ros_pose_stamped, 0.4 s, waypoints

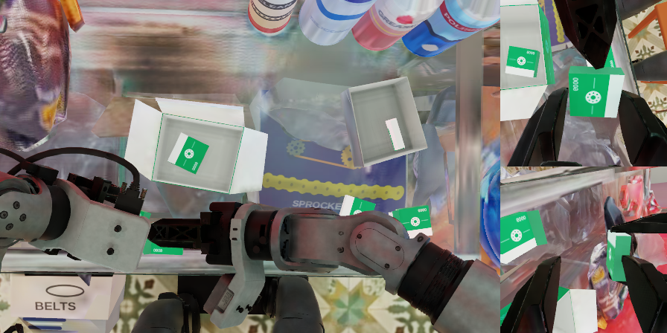R 235 62 92, -5 87 -48, 16 48 86, 44. L 244 106 100, -15 -47 -87, -96 29 1, 38. Camera 301 3 699, 1 -5 -100, 3 -100 5
right_pose: {position: {x: 0.2347, y: 0.0622, z: 0.0924}, orientation: {x: -0.057, y: -0.859, z: -0.505, w: 0.065}}
right_gripper: {position: 0.0442}
left_pose: {position: {x: 0.2442, y: 0.1059, z: 0.0998}, orientation: {x: 0.577, y: -0.777, z: 0.146, w: 0.208}}
left_gripper: {position: 0.0380}

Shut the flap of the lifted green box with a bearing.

right_pose: {position: {x: 0.2340, y: 0.0497, z: 0.1176}, orientation: {x: -0.057, y: -0.860, z: -0.503, w: 0.062}}
right_gripper: {position: 0.0443}
left_pose: {position: {x: 0.2447, y: 0.1029, z: 0.1016}, orientation: {x: 0.568, y: -0.781, z: 0.149, w: 0.210}}
left_gripper: {position: 0.0268}
